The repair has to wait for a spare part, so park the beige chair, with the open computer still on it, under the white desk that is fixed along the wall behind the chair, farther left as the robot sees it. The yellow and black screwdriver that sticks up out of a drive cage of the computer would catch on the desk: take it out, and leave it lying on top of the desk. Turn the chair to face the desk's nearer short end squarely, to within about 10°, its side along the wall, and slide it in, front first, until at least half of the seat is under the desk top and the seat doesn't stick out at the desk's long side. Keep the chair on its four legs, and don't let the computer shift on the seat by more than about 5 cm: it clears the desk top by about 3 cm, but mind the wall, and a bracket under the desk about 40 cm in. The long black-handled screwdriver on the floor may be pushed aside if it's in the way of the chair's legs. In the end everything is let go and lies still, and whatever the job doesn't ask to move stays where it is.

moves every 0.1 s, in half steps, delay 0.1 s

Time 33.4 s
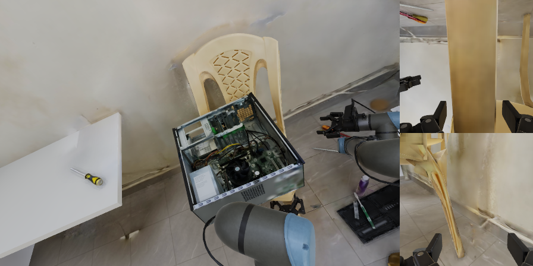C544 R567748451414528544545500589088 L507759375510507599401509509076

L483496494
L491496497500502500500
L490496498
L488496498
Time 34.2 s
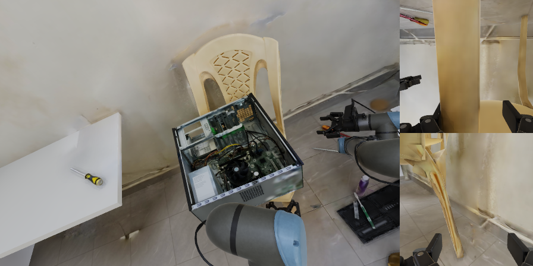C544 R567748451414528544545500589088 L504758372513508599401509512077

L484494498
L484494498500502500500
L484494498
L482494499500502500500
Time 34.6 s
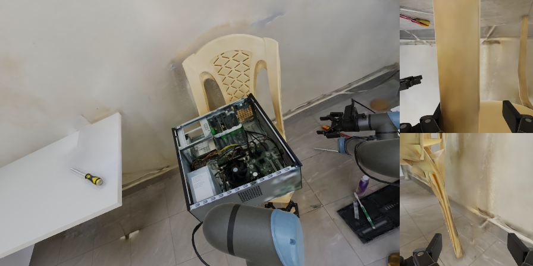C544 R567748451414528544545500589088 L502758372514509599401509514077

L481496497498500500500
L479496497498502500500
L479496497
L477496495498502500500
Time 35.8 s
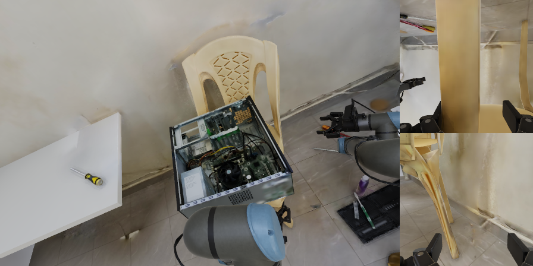C544 R567748451414528544545500589088 L495758368522513597403510521077

L475494498498502500500
L475494498498502502500
L475494498
L475496498500502502500
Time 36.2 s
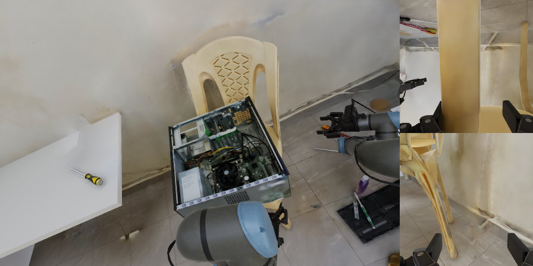C544 R567748451414528544545500589088 L492758367525515596403510523077

L500500500
L500500500
L521500503
L508500501
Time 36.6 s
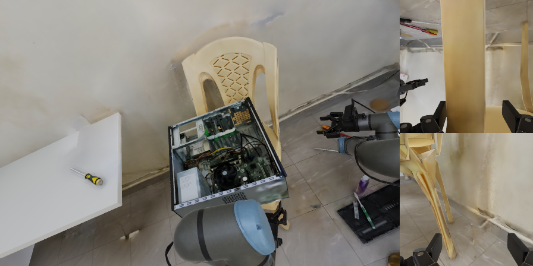C544 R567748451414528544545500589088 L492758367525515596403509524076

hold
hold
hold
L495500507500502498500
L490500514
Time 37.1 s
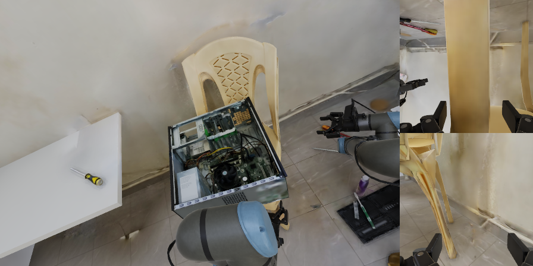C544 R567748451414528544545500589088 L492758367525515596403509524076

L490500512
L492500503498502500500
L494500499
L491498497
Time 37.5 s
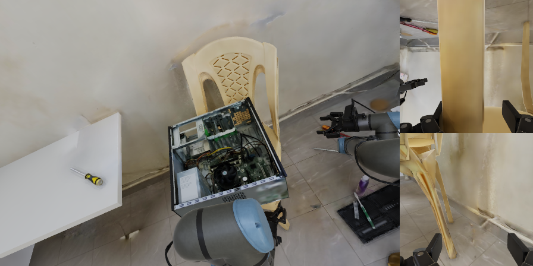C544 R567748451414528544545500589088 L491758368527515595404510525076

L493496497
L493496497500502500500
L492496499
L490498500
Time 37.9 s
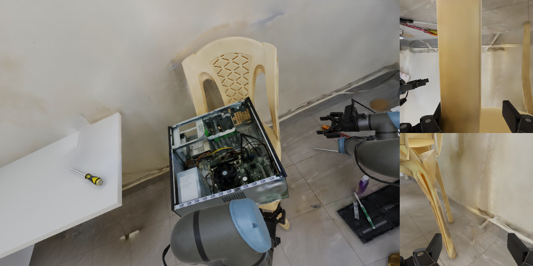C544 R567748451414528544545500589088 L490758367528516595404510527077

L486496498498500502500
L486496498
L484496498
L484496500500500500500
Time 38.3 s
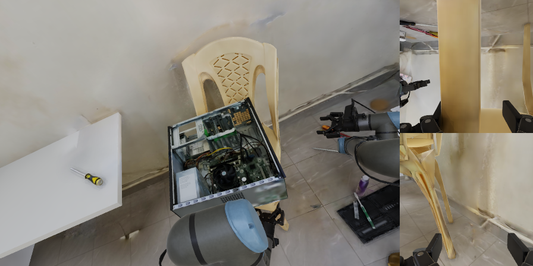C544 R567748451414528544545500589088 L489758367529517594405510528077

L482496499500502500500
L480496499
L480496499500502502500
L478496499498502502500
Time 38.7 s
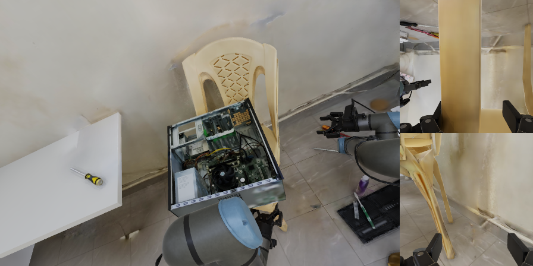C544 R567748451414528544545500589088 L488758366531517593405511530077

L475496498498504502500
L475496498
L500500500
L500500500
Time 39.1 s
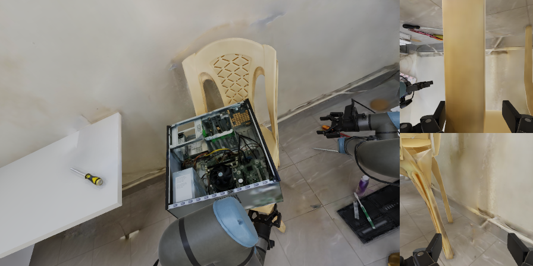C544 R567748451414528544545500589088 L487758365534519592406511532076

L527500506
L517500506
L507500503
hold
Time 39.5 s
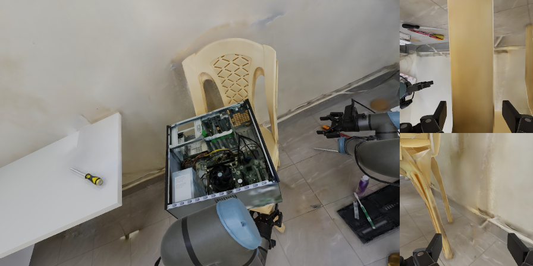C544 R567748451414528544545500589088 L488758365533519593406510532076

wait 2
L491498505
L483496509500498500500
L481494507
L488496502
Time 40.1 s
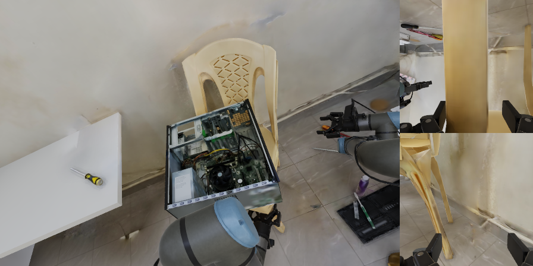C544 R567748451414528544545500589088 L486758366533519593406510531076

L492498499
L492498499500502500500
L492498499
L490498500
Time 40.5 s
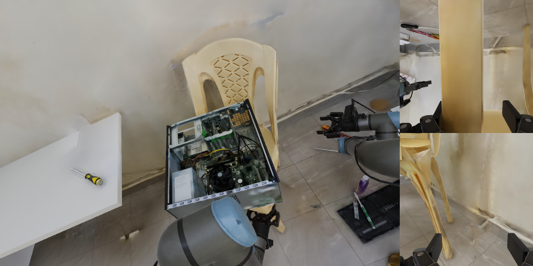C544 R567748451414528544545500589088 L485757365534519592406511532077

L490496501
L488498500500500502500
L488498500
L486498500500502502500
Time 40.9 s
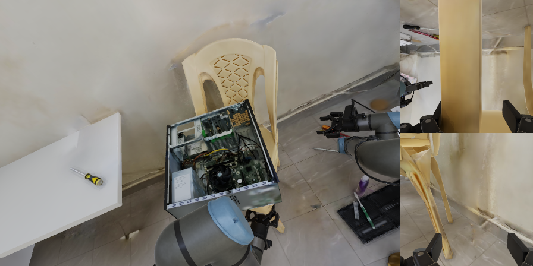C544 R567748451414528544545500589088 L484757365535519592406511533077

L486498500
L484496500498502500500
L484496500
L482496501498502502500
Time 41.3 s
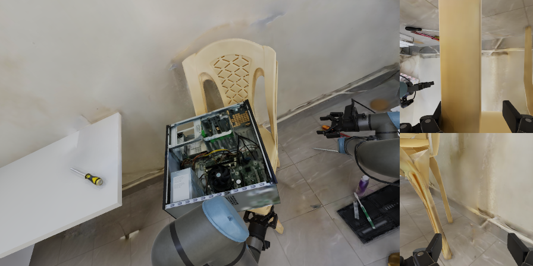C544 R567748451414528544545500589088 L483757364537520591407511535077

L480496503
L480496501500502502500
L480496503
L480496501500502502500
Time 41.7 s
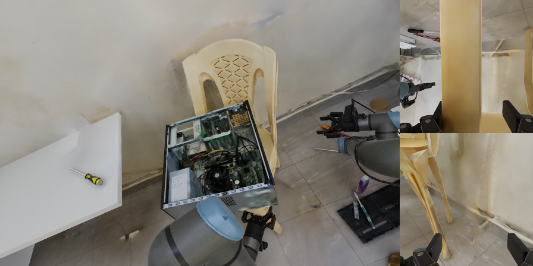C544 R567748451414528544545500589088 L481757363538521590408511537077

L500500500500500500500
L500500500
L523504505
L515502504
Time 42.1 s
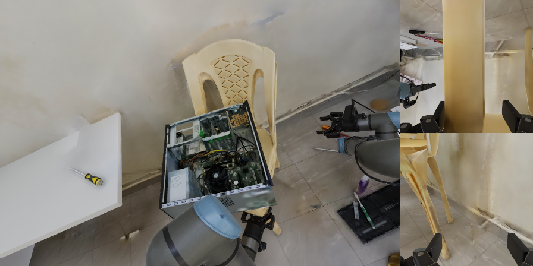C544 R567748451414528544545500589088 L481757363539522590408511537076

L508500501
hold
hold
hold
R495492497500500500486
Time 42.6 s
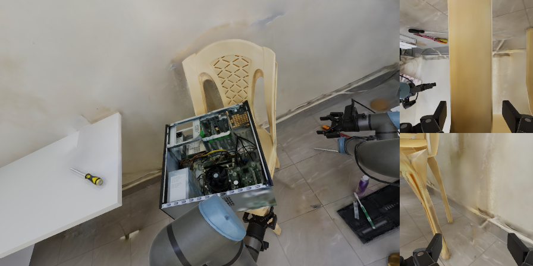C544 R567748451414528544545500589088 L483758363538521590408511537076

R491484493500498500486
R475462482500496500472
R462446473500494498485
R443422456498492498472
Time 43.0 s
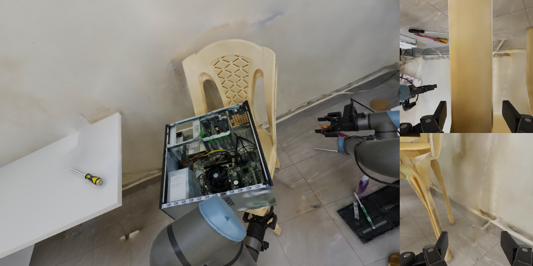C544 R565745450414528543545500589073 L483758363538521590408511537076

R433410447497490496485
R425402432498490498472
R424402425499490496484
R424408412500490498472
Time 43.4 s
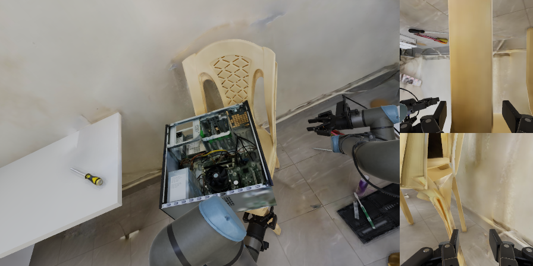C544 R552728439412530537539501592038 L483758363538521590408511537076

R425412408499488496484
R430420401499488496486
R434424397499488496500
R435434391500488498500
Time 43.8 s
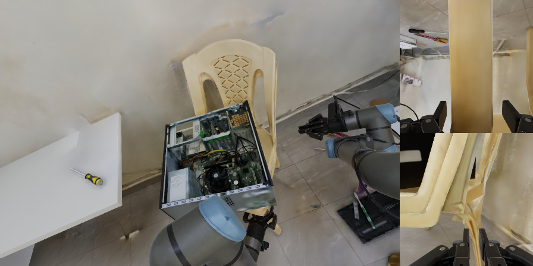C544 R539712422410532530532500595016 L483758363538521590408511537076

R435440389500488498500
R426454398499486496500
R419464407499486496500
R405480423500484498500
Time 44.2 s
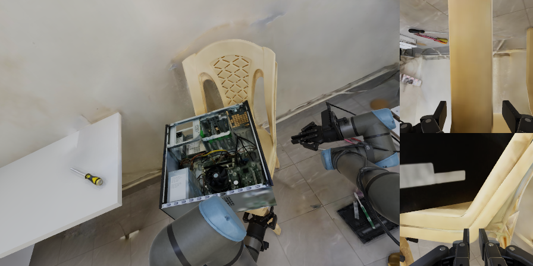C544 R526702402409534523524500597016 L483758363538521590408511537076

R399486432500482500500
R404494452500482500500
R416496464500486500500
R444500478500492500500
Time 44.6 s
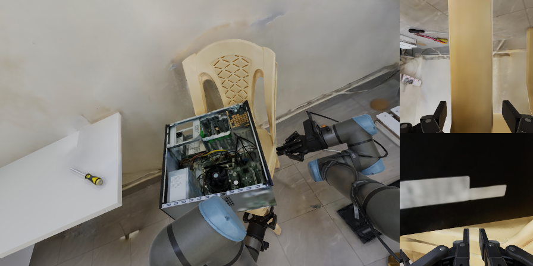C544 R510700392407534513514500599016 L483758363538521590408511537076

R463500485500494500500
R485502494
R493500497
hold
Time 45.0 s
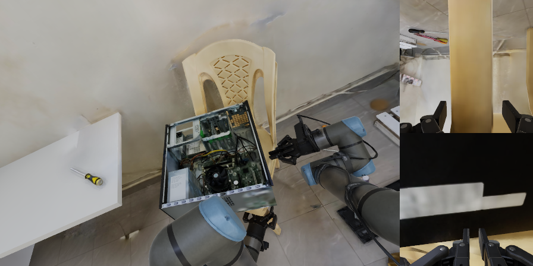C544 R502700389406534509510500600016 L483758363538521590408511537076

hold
R490500501 L498500502
R480500501 L499500504502498502500
R472502502 L497500507502496502500
R472504502 L497500509502494502500
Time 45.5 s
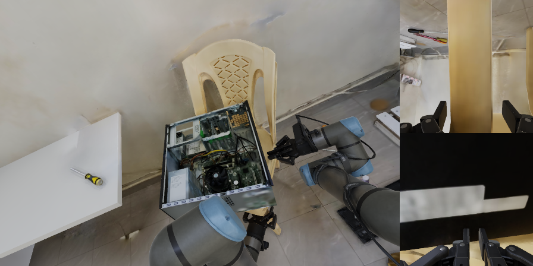C544 R500699389406534509510500600016 L483757364538521590407510536076

R480504501 L496500503
R490504500 L496500501
R496502499 L494500499
R493504497 L492500499500502500500
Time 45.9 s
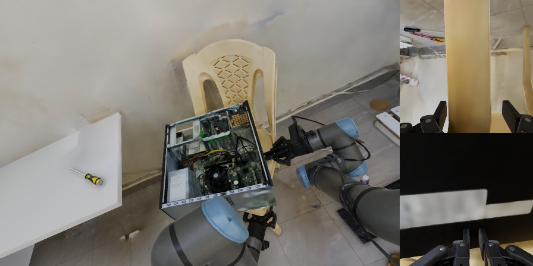C544 R497700389406534509510500600016 L482757364536521591407510534076

R493504495 L491500497
R491502495 L491500497498502500500
R491502495 L493502497
R491500495 L492500499500502502500
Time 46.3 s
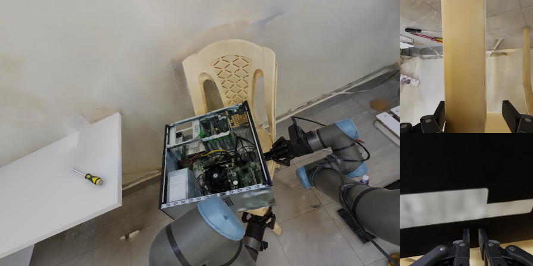C544 R496700388407534510510500599016 L481757364537521591407510535076

R491500493 L492500499
R491502493 L494500499498502500500
R491500493500502500500 L494502499
R491500495 L492500499498502500500
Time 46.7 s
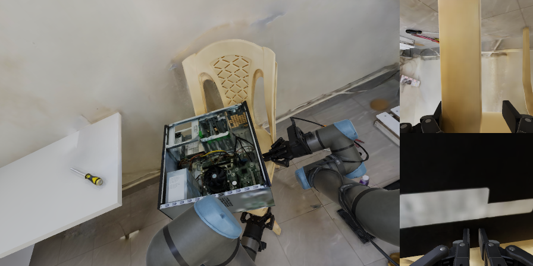C544 R495700388407534510510500599016 L480757363538522590407510536076

R491500493 L490500500
R489500494 L488500498500502502500
R489500494 L488500500500502502500
R489500494 L486500498
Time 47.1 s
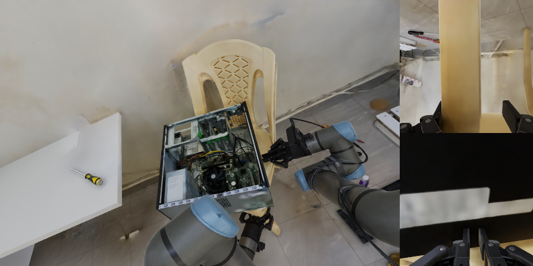C544 R494700387407534511511500599016 L479757363539522589408510538076

R489500492 L484500498498502500500
R487500492 L482500499498502500500
R487500492500502500500 L480500501498504502500
R485500492 L480500501
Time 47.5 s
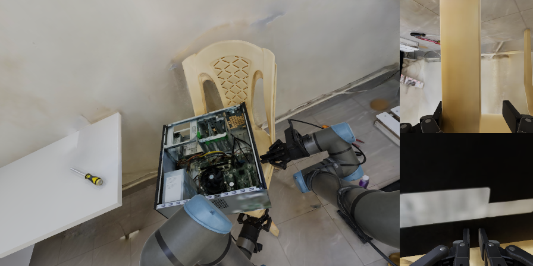C544 R492700386407534511512500599016 L477757362541524588409510540077

R484500490 L478500499498502502500
R482500491 L476500500498502500500
R482500491500502500500 L476498500
R482500491 L474498500498502502500
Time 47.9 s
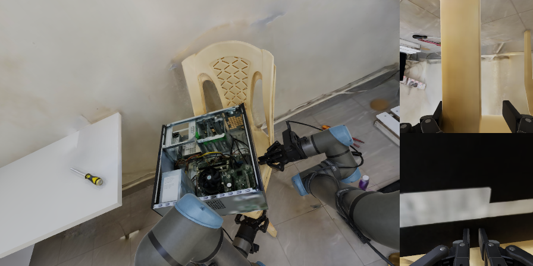C544 R490700385407534512513500599016 L474757361543525587410510542077

R484500490 L474500500
R484500490 L474500500
R484500490500502500500 L474500500500502502500
R482500491 L474500500
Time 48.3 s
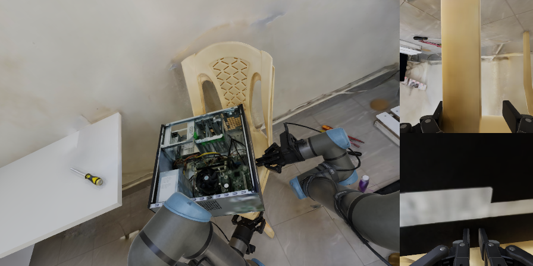C544 R487700383407534513514500599016 L471757360544526586410510543077

R482500491 L474500500
R483500493 L474500500498500502500
R482500491500502500500 L474500500
R483500493 L474500500
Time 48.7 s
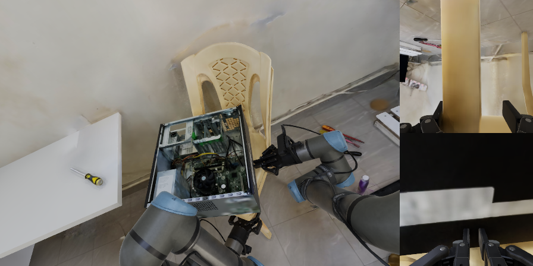C544 R484700382407534514515500599016 L467757359545527585411510544077

R500500500 L500500500
R500500500 L500500500
R504500501 L524502500
L517500504
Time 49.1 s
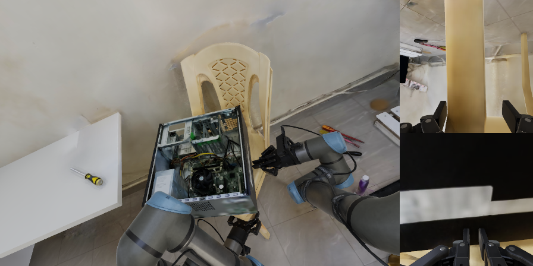C544 R484700382407534515516500599016 L467757359545527585411510544076

L506500501
hold
hold
hold
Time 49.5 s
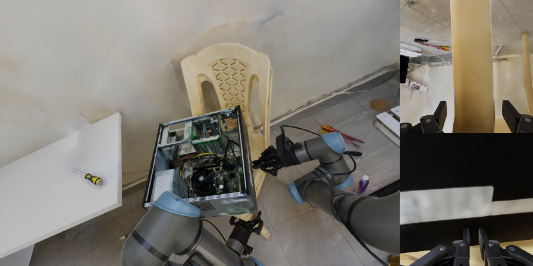C544 R484700382407535515516500599016 L469757359545527585411509544076

hold
R502502502 L492502503
R505502503500498500500 L485502506502500498500
R503502504 L484502504
R498502502 L488500500
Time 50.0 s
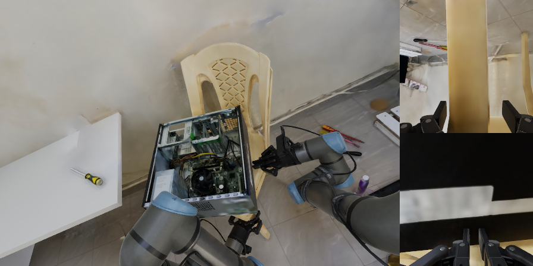C544 R484700382407534514515500599016 L467757360545527585411510544076

R494502499 L493500497
R494502499 L492500499
R494504499 L494500499
R496504499 L492500499
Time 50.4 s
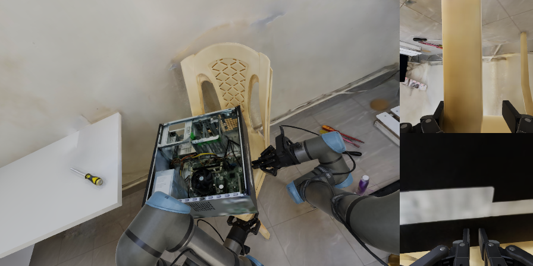C544 R483700382407534514515500599016 L466757359545526585411510544076

R493504497 L491500497
R493502495500502500500 L488500500
R489502496 L484500498
R487500494 L480500499498500502500
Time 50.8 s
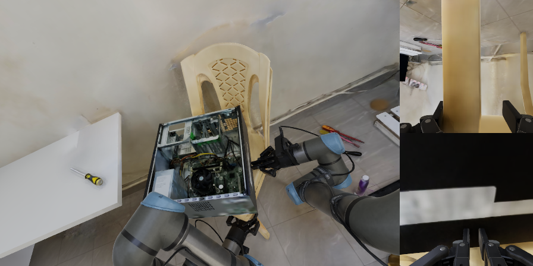C544 R482700381407534515515500599016 L465757359545526585411510544077

R485500494500502500500 L478500499
R485500492 L476500500
R483500493 L473500498
R480500491 L471498498500498500500
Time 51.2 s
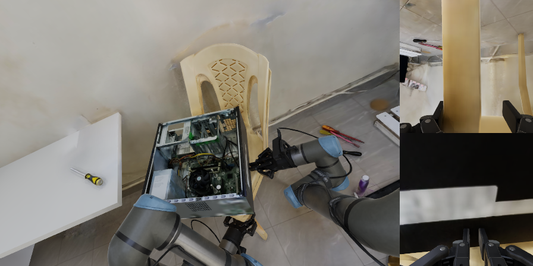C544 R480700380407534516517500599016 L461757358545527585411510544077

R478500491500502500500 L467498499
R500500500500500500500 L500500500
R500500500 L500500500500500500500
R513500506 L528502500
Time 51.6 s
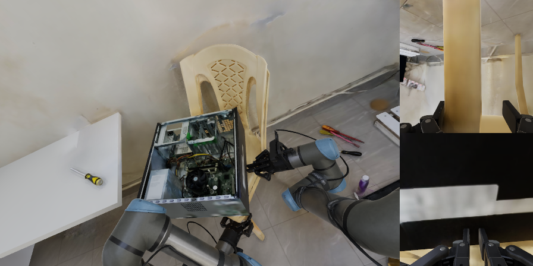C544 R477701379408535516517500598016 L458757358545527585411510544076

R509498505 L521500503
R507502505 L508500501
hold
hold
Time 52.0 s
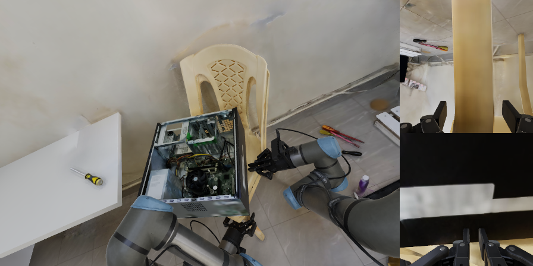C544 R479700379407534516517500599016 L461757358545527585411510544076

hold
hold
R501500508 L498496498500498500490
R502500514 L495494497500498502490
R500500510 L495494495500498502490
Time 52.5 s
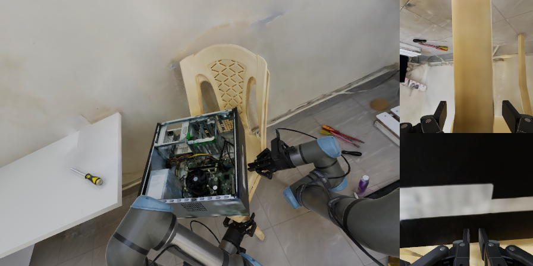C544 R479700380407534516517500599016 L461757358545527585411510544076

R496500503 L493498497
R495500497 L493500497
R495500497 L493500497
R495500497 L493500497
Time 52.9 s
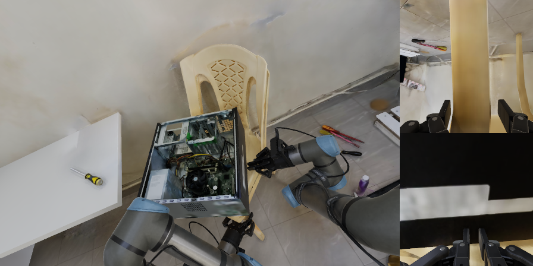C544 R478700381407534516517500599016 L460756357544527585410509543066

R495500497 L494502499
R495500497 L494502499
R495500497 L494500499
R493500495498502500500 L491500497
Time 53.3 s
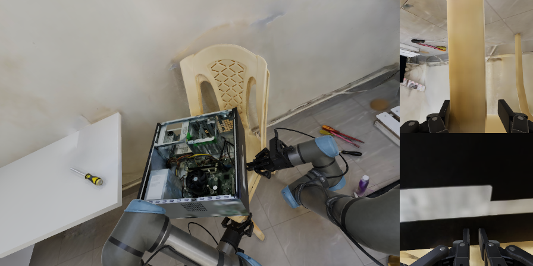C544 R477700381407534516517500599016 L459756357544527585410509543066

R493500495 L490500498
R491498495 L488500498500498500500
R500500500 L500500500500500500500
R500500500 L500500500
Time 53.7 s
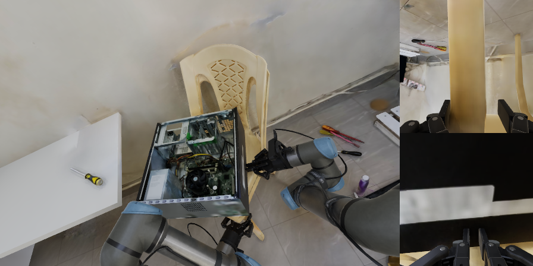C544 R476701380408535516518501598016 L458756356544527585410510543066

L517502504
L512500502
L510498500
hold
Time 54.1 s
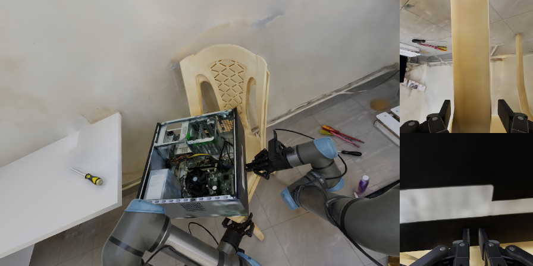C544 R476701380408535516518501598016 L460756357544527585411510544066

hold
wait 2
R505504493
R512506486500502502500 L500500502
R529516467501504506500
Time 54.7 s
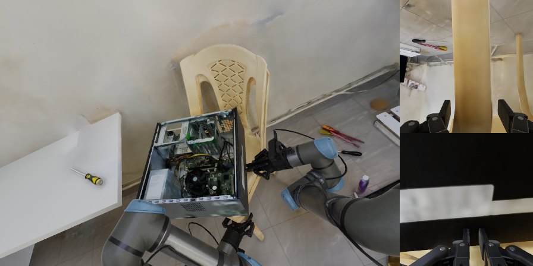C544 R476701380408534516518501598016 L460756357545527585411510544066

R542522455501506508500 L500502502
R547532450501508508500 L500502502
R542538455501508508500
R530554469501512506500 L501500504
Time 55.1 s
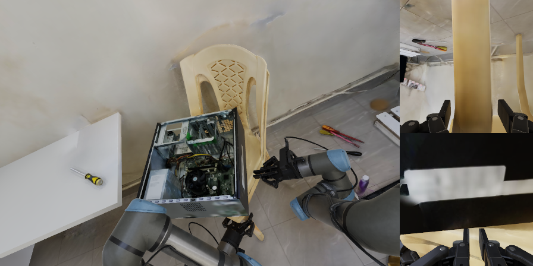C544 R483705372407530520521501598016 L460756357544527585410510543066

R518568483501514504500
R503576495500514500500
R498576500500512500500 L500500502
R491558505500508498500 L500500502500500502504
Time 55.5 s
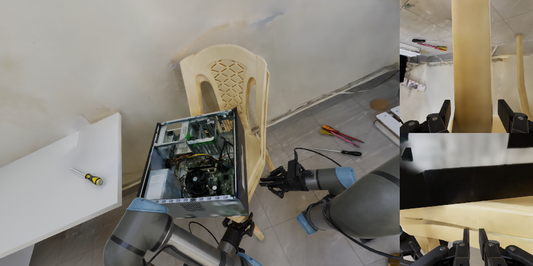C544 R486717369408528528529500596016 L460756357545527585411510543066

R489542510500506500500 L501500504
R484520515 L500500502500500502505
R482512515 L502502502
R486504512
